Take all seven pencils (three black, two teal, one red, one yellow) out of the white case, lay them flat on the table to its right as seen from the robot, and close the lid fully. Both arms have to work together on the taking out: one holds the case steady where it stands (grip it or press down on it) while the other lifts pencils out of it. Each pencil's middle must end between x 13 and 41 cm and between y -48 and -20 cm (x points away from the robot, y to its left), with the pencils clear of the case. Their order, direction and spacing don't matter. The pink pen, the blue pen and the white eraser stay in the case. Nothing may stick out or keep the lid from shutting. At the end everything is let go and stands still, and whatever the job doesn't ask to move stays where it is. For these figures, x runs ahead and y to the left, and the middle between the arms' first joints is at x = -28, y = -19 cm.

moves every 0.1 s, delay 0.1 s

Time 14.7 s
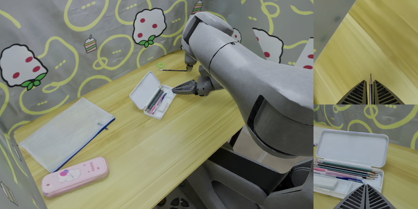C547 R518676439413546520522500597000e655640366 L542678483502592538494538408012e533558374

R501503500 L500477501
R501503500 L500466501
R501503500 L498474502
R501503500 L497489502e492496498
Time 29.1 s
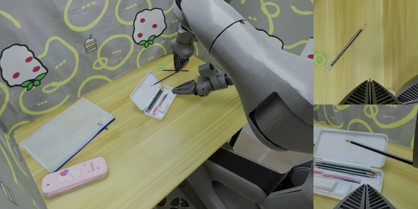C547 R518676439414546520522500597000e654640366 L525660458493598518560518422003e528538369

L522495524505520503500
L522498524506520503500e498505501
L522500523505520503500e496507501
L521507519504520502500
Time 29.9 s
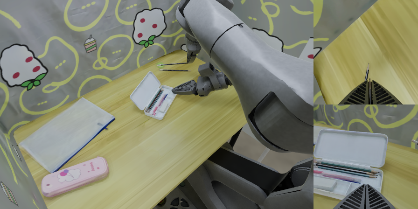C547 R518676439414546520522500597000e654640366 L540662476501595532509532406003e530544371

L507538505500512500500
L505533503500508500500e504533504
L504522501500504500500e500524502
L502517497
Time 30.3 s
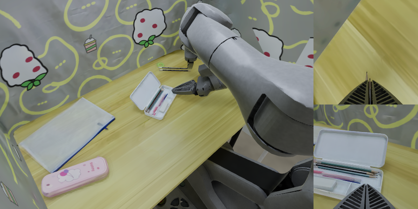C547 R518676439414546520522500597000e654640366 L542674479505594533495533406003e532555373

L501511498
L499506500
L500503501500501500514
L499502501500501500507
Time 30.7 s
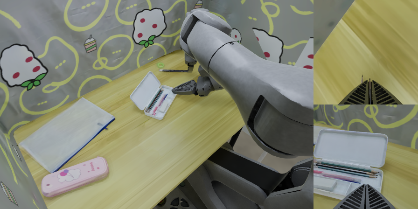C547 R518676439414546520522500597000e654640366 L543677478506594532495532406005e532559373

hold
hold
hold
hold
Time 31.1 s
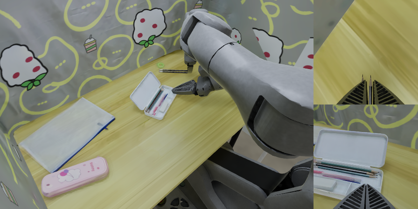C547 R518676439414546520522500597000e654640366 L542678479506594532495533406010e533559374

hold
L500496500
L500492499
L499478500
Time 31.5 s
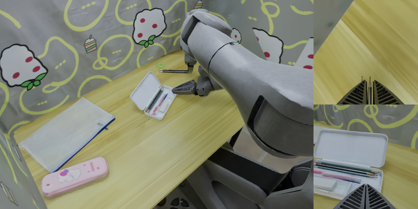C547 R518676439414546520522500597000e654640366 L543677478506595532494532406010e532558373

L498466501
L498474502e488487496
L498489501e491497498
L497502498
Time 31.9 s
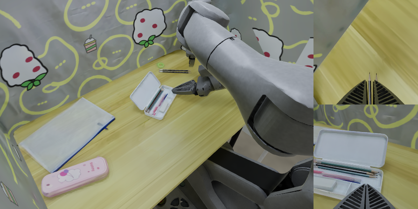C547 R518676439414546520522500597000e654640366 L543668479507594532494533406010e529553372

L499502499
L498500500
hold
hold
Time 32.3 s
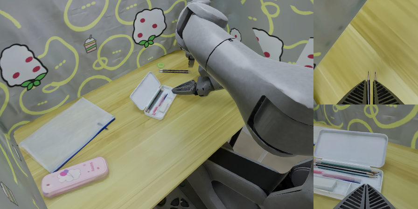C547 R518676439414546520522500597000e654640366 L543668479507595532494532406010e528553372

hold
L491500492498492499500
L482500483496484498500
L479499479495481497500
L478498479495481497500
L479498479496480497495
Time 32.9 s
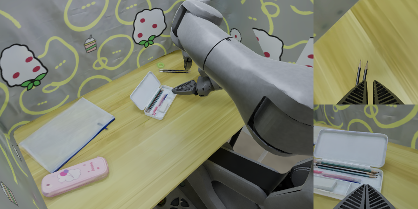C547 R518676439414546520522500597000e654640366 L536669472503596528514527405010e524551371

L479498479496480497495
L478499479495481497496
L479500479495481497500e488503495
L480500479495480496500e488504495
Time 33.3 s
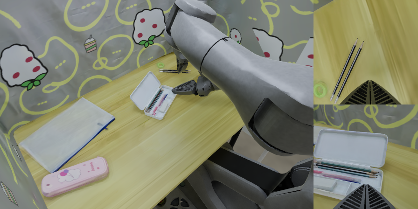C547 R518676439414546520522500597000e654640366 L527668464500598522540520411000e520549369

L478505476495480497500
L480504477495480496507
L481504478495481496500
L480504479495481497500
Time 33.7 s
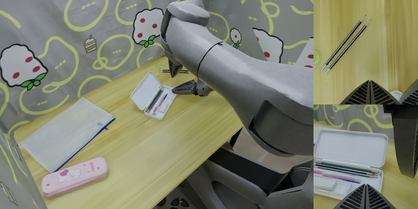C547 R518676439414546520522500597000e654640366 L517669455499599514566512426000e516550368

L480504479495480497500
L489503487497488498500
L491504488497490498500
L492504487497489497500
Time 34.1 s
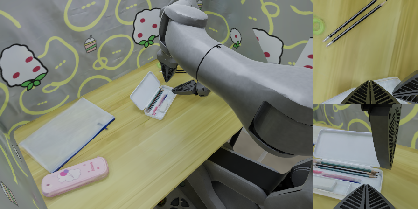C547 R518676439414546520522500597000e654640366 L511670450498600510578507438000e515551367

L491504487497488497500
L494503491498492498500
L495503493498494499500
L497504493499495498500
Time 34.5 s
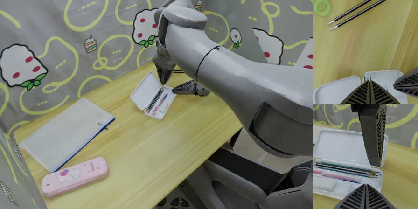C547 R518676439414546520522500597000e654640366 L507671446499600506586504449000e515552367

L499505493499496498500
L499505494499497499500e503498501
L499504495499497499500e506497503
L497499500500497499500
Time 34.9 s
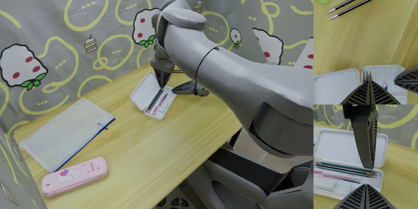C547 R518676439414546520522500597000e654640366 L506673443500600504589502454000e514553367

L498499500
L500501498500498499500
L502501499
L503501498e503500502
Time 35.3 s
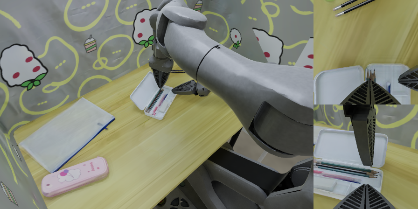C547 R518676439414546520522500597000e654640366 L504673443500600505590502456000e515552367

L504501499
L502498503
L503499502
L503499501
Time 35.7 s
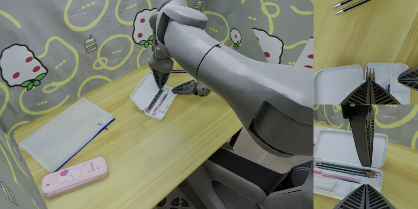C547 R518676439414546520522500597000e654640366 L504673442501600504590501457000e515552368

L502499501
hold
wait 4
L501506500
L501511499
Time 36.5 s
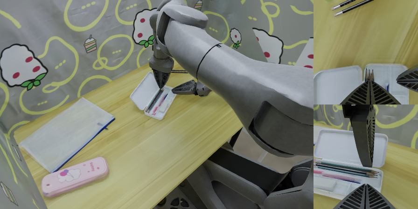C547 R518676439414546520522500597000e654640366 L505673442501600505590501457000e516552368

L501512499
L501509499e508504504
L500506499e508502504
L499501503
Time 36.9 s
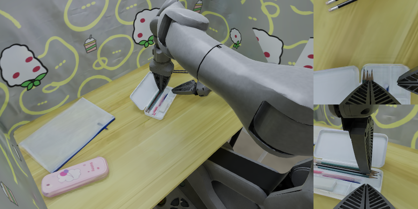C547 R518676439414546520522500597000e654640366 L505677442502600504590500457000e517553368

L499501502
L500503500
L501504499
L502505499
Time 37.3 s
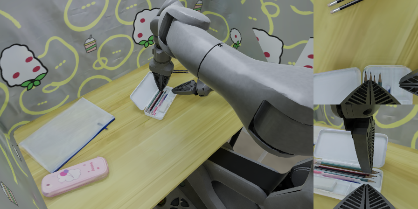C547 R518676439414546520522500597000e654640366 L505677442501600505590501457000e517553369

L503505498
L503504498
L504503497e503500501
L504502496e503499501
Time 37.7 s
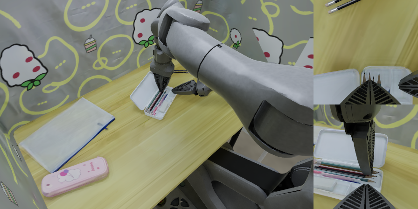C547 R518676439414546520522500597000e654640366 L506679442501600505590501457000e517553369

L506501496
L507501495
L507501495
L506501495
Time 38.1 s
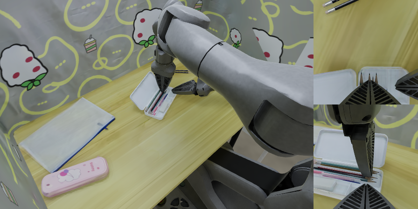C547 R518676439414546520522500597000e654640366 L507679442500600505590502456000e517552368

L505501495
L505500496
L505499496e506497502
L504499496e506497503
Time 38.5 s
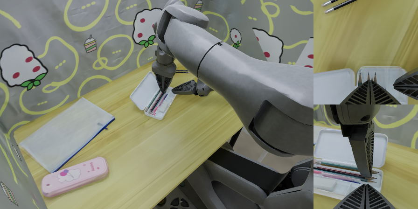C547 R518676439414546520522500597000e654640366 L507678441500600505590502457000e517551368

L503494499
L501491502
L500487500499501500517
L498485497499500500517
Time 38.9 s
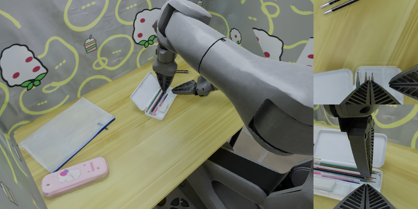C547 R518676439414546520522500597000e654640366 L509676441502600504590500456003e518549368

L495489498500500501511
L497496498
hold
hold
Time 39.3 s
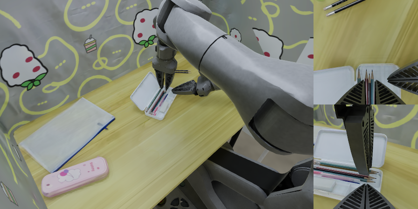C547 R518676439414546520522500597000e654640366 L508673440502600504590500456016e517547368

hold
L498502500500499500495
R500503500 L496504501500499500495
R500503500 L496507501500499500495
R501504500 L496508502500500501495
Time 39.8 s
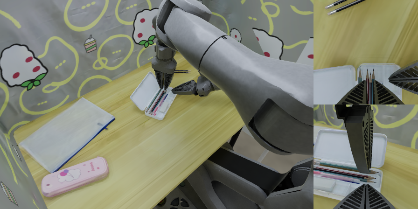C547 R518676439414546520522500597000e654640366 L508673440502600504590500457010e518548368

R501504500 L496509502500500501495e509506505
R501504500 L497511501500500501496
R501504500 L500507503
R501504500 L501506502
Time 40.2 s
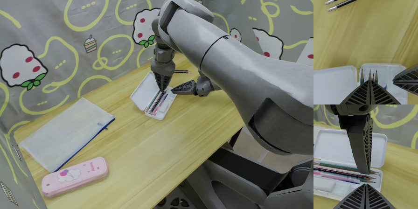C547 R518676439414546520522500597000e654640366 L506677441501600504591501458000e520550369

R502504500 L501505500
R502503500 L500505500500501500507
R501503500 L500505500
R501504500 L500505500
